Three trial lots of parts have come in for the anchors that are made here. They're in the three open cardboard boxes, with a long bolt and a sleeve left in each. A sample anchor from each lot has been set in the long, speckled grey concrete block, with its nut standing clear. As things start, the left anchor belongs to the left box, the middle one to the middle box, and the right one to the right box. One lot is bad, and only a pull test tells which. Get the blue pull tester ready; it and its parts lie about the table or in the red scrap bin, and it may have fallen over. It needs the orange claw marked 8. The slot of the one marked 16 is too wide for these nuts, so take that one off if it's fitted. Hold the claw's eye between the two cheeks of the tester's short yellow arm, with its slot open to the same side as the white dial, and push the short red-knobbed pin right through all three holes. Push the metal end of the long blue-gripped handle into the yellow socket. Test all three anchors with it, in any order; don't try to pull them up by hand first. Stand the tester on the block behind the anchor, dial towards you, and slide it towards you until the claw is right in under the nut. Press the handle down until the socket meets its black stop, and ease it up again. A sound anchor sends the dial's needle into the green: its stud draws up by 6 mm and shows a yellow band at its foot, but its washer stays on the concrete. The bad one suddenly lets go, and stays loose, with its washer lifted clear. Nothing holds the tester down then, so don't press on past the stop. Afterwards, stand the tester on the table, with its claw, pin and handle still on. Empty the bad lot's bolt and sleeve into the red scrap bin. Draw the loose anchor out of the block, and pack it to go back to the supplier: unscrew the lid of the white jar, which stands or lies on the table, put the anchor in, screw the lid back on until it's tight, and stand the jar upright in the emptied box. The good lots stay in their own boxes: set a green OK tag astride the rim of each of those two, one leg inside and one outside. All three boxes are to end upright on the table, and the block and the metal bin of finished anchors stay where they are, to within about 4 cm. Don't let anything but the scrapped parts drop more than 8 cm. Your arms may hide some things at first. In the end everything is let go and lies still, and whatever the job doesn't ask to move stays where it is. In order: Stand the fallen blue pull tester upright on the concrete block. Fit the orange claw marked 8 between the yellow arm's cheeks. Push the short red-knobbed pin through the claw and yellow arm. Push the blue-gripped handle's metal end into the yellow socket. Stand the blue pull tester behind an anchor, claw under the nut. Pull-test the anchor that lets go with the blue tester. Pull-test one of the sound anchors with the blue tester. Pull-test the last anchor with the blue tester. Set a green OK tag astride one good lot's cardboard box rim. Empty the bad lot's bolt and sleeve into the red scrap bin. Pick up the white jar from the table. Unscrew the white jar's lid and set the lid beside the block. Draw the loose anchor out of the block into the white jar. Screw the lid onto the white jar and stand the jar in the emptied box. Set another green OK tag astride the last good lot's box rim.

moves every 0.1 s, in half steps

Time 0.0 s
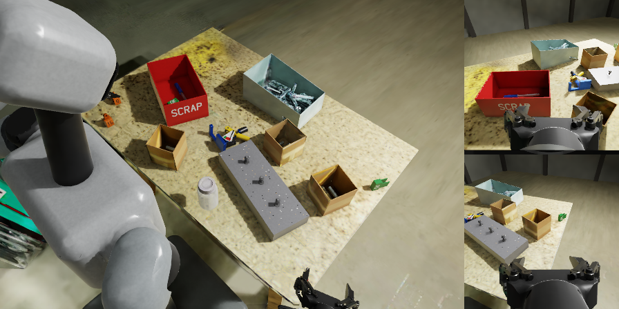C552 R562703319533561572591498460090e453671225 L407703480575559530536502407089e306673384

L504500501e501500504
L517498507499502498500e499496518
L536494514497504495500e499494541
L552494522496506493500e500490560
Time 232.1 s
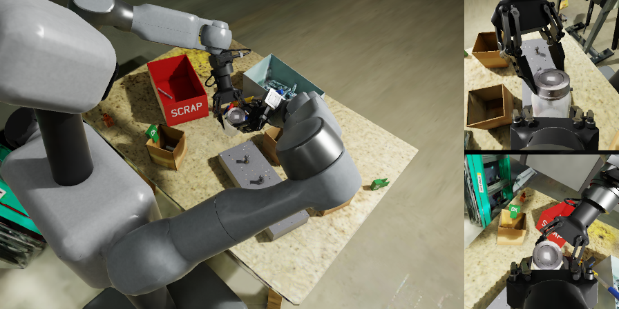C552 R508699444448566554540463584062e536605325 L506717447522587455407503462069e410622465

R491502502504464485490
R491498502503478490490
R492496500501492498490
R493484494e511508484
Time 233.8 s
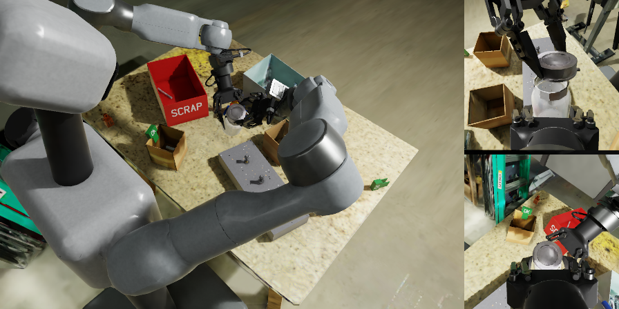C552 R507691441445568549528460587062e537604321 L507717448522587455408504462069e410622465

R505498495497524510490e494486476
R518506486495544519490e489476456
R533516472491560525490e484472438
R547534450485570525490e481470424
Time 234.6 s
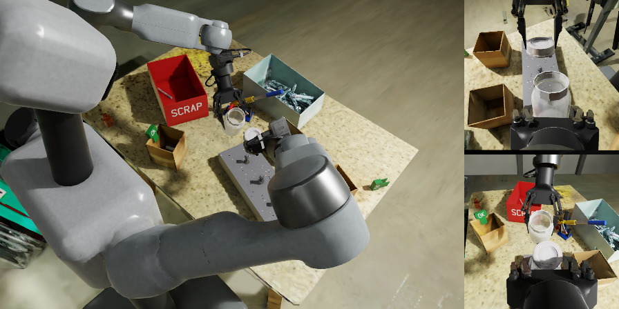C552 R522703425476567570590489541062e531596300 L507717448522587455408504462069e410622465

R506512477496512505490e495498482
R504502493
R504502499
hold
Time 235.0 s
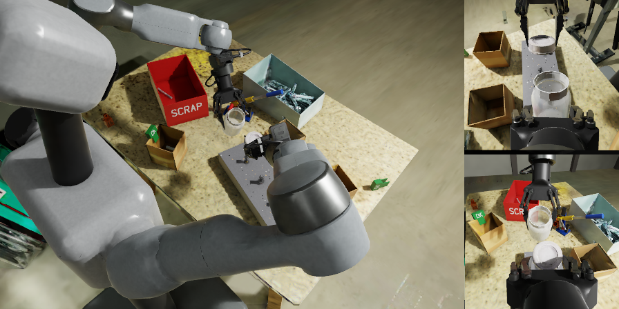C552 R522704423477567570592491538062e530596300 L507717448522587455408504462069e410622465

hold
R522578466478514498490e504500530
R551712381437536495490e512506586
R529674394449526498490e512506572
R510634395457516497490e508510560
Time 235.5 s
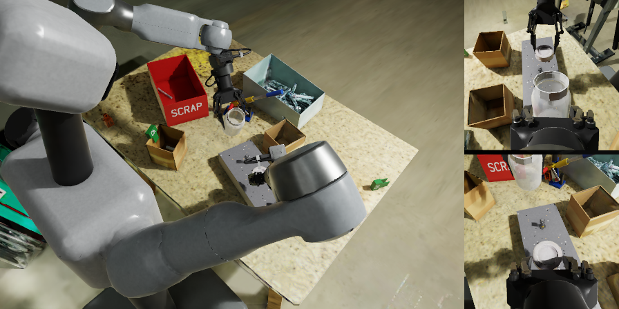C552 R530732407490586550597498523062e532597309 L507717448522587455408504462069e410622465

R514570442474510495490e503504534
R496534470488502499490
hold
hold
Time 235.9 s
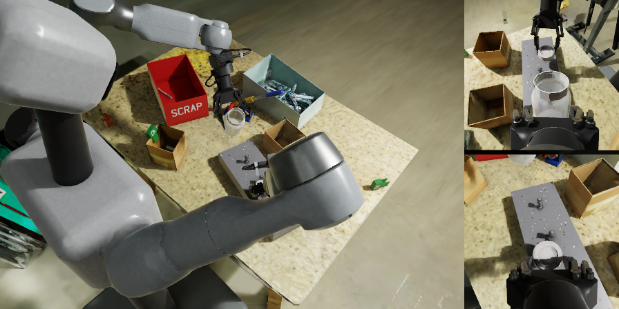C552 R530739402492590544598498521062e532598313 L507717448522587455408504462069e410622465

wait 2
R500512500
R502524501
R500532500
R506532502
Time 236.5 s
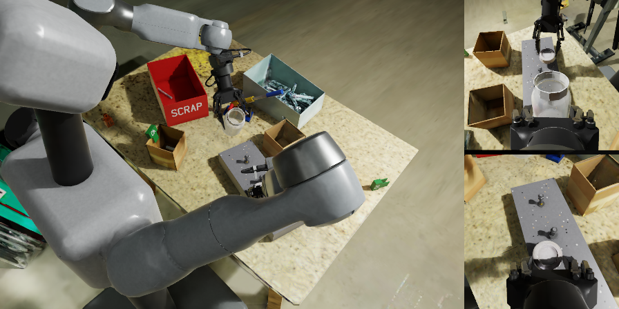C552 R529743401492590543598499521062e534600315 L507717448522587455408504462069e410622465

R506524502
R508522502
R507526504
R508526502
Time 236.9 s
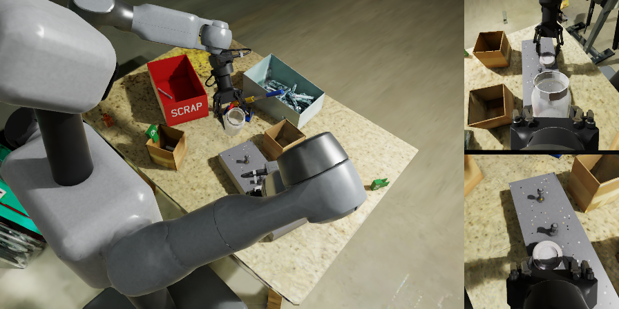C552 R529748401492590543598499521062e536603318 L507717448522587455408504462069e410622465

R506514502500500500514
R507504504500500500514
R507500504502500499512
R505500504
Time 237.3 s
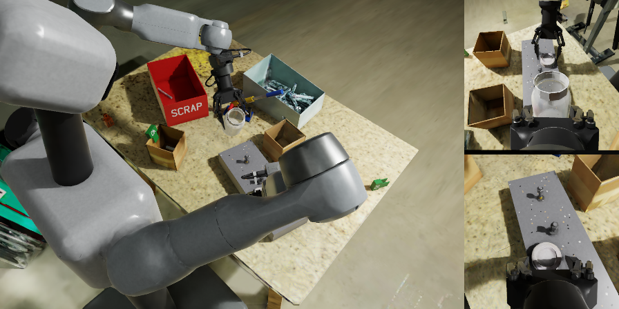C552 R530749402492590544598498521074e537604318 L507717448522587455408504462069e410622465

R504500499
hold
hold
R501490502
R502480507
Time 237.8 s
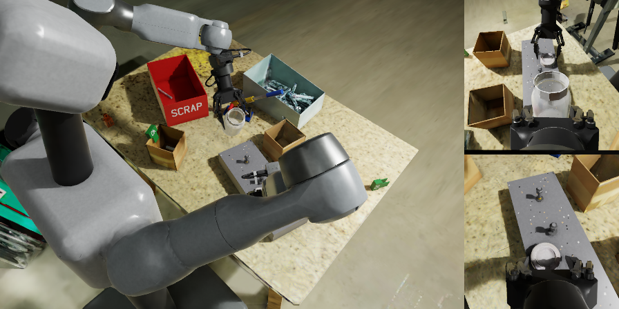C552 R530748402493590544598498520075e537604318 L507717448522587455408504462069e410622465

R501472511
R498468514
R497472512
R499478518500498500485
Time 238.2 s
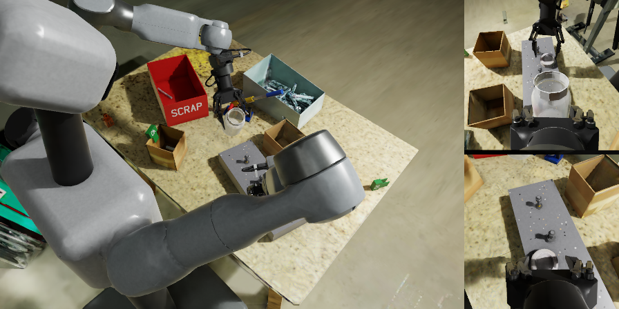C552 R530743404492590544598498521073e535601317 L507717448522587455408504462069e410622465

R502484523500498500485
R510482532500498500489
R511482530
R512482532501498498500
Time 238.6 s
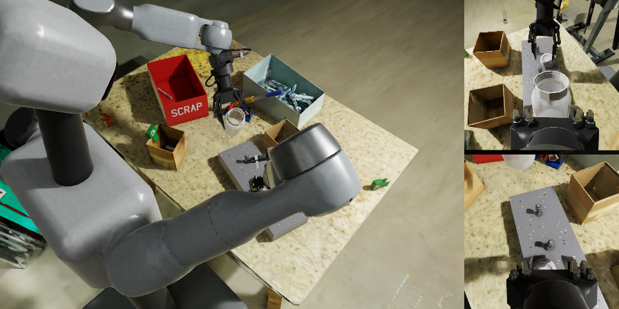C552 R530740409491590543598499522060e533599319 L507717448522587455408504462069e410622465

R509484529
R509482529501496498500
R507488521
R509494513
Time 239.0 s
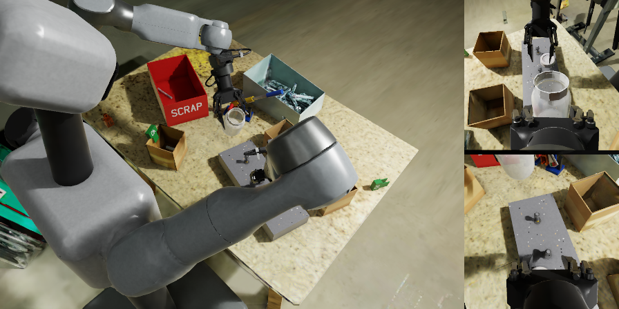C552 R531738413491590543597498524060e532599321 L507717448522587455408504462069e410622465

R505498505
R505498504
R505498504
R505498504
R505500504
R505500504
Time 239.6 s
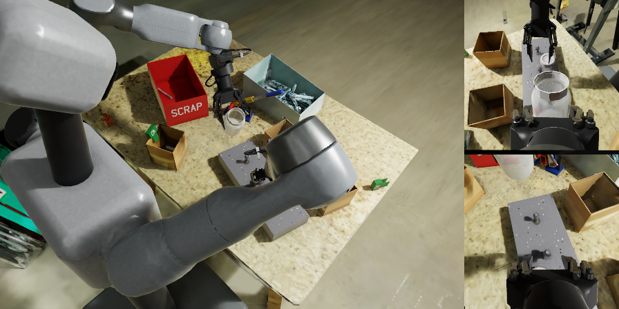C552 R531738413491590543597498524060e532599321 L507717448522587455408504462069e410622465

hold
hold
hold
hold
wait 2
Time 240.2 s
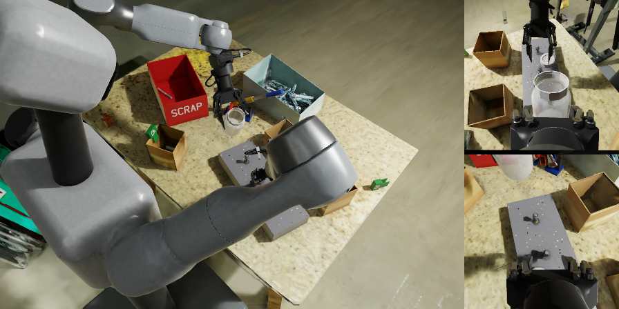C552 R531738413491590543597498524060e533599322 L507717448522587455408504462069e410622465

R498510506500500500472
R497520512500500500472
R498526514500500500481
R499516510500500500495
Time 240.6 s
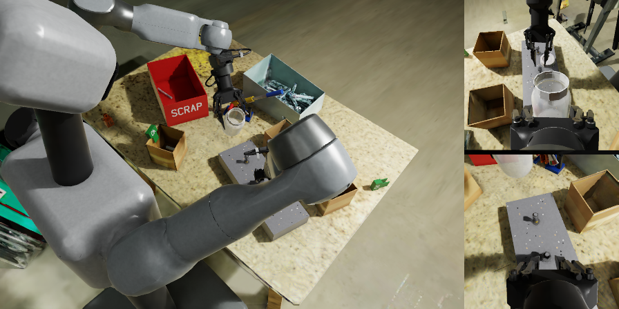C552 R531741415491590543597498524033e534601325 L507717448522587455408504462069e410622465

R499516510
R498520514
R497520510
R499510504502502501467
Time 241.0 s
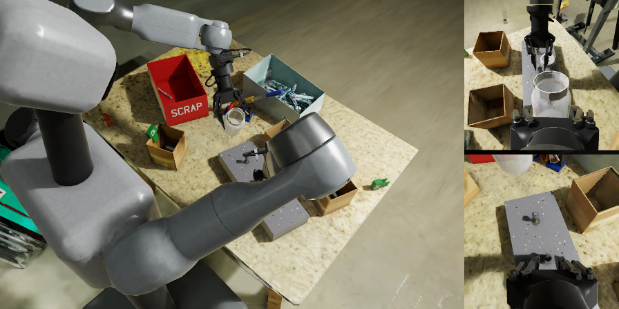C552 R530744417491590543597498524026e535603328 L507717448522587455408504462069e410622465

R501500502502502501467
R500500500500500500480
R500500500500500500485
R500500500500500500485
R501500498500500500485
R501488498
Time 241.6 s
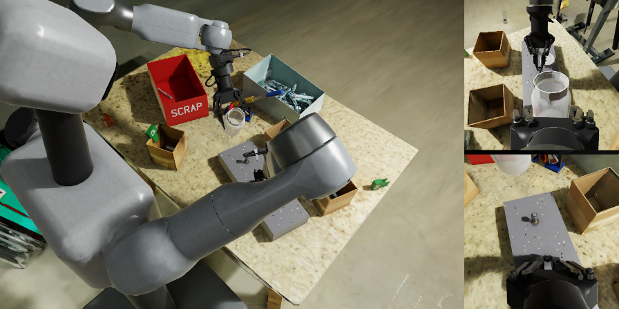C552 R530744417491590543597498524015e535603327 L507717448522587455408504462069e410622465

R500476500
R500468500
R500466500
R500470500
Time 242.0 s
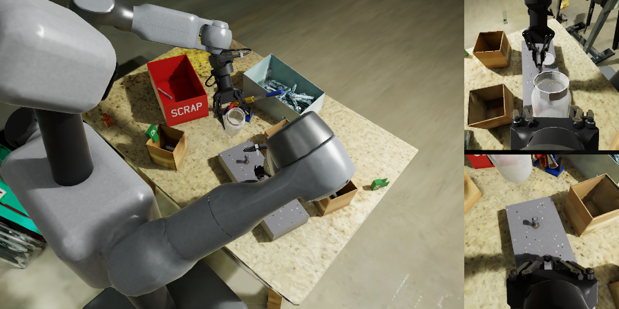C552 R531739417491590543597498524015e533600325 L507717448522587455408504462069e410622465

R500470500
R500470500
R500468500
R498466499
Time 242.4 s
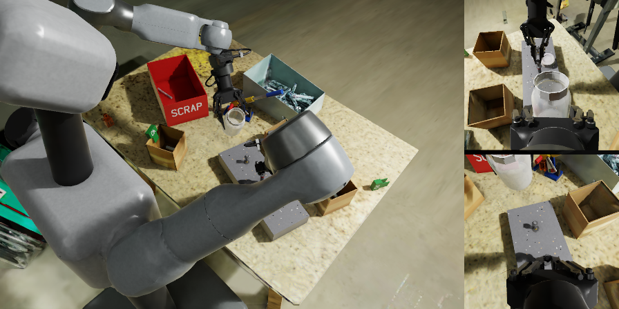C552 R531733417491590543597498524015e531597322 L507717448522587455408504462069e410622465

R498470499
R496484499
R496494499
R495498496
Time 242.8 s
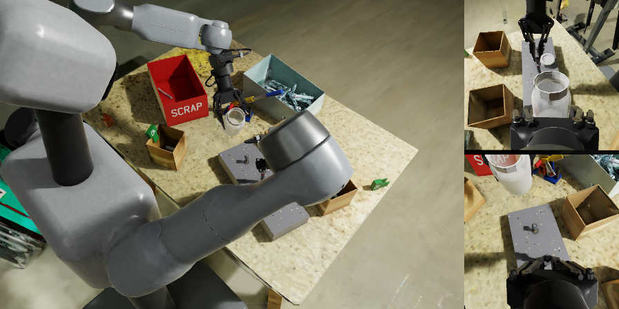C552 R531731418491590543597498524015e530596321 L507717448522587455408504462069e410622465

R495498496
R496500499
R496500499
R497500497
R497502497
R496502499
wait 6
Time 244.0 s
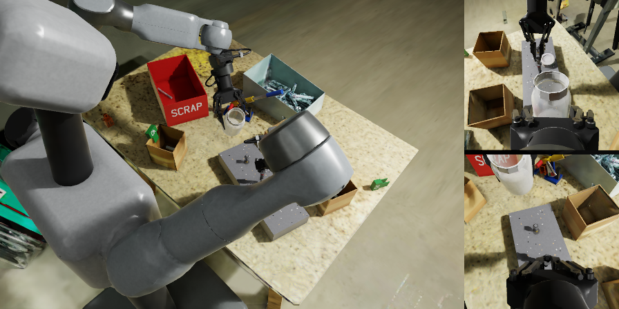C552 R531731417491590543597498524015e530595319 L507717448522587455408504462069e410622465

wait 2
R492468514507500504490e499496479
R474386551526496509490e497488429
R451288582550488516490e493488372
R438224583562482515490e489498344
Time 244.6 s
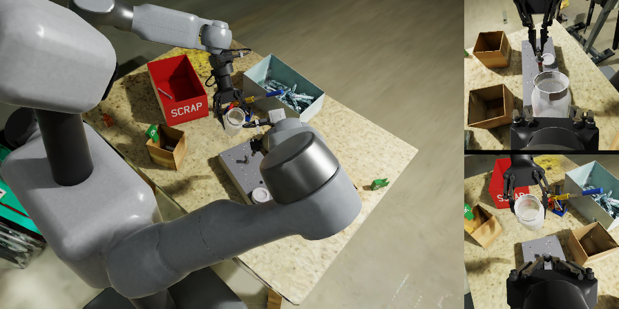C552 R522703427481577561595501530015e529594306 L507717448522587455408504462069e410622465

R437228556561482510490e486510351
R454304525544486506490e488514397
R480412505518494503490e494510453
R498478499
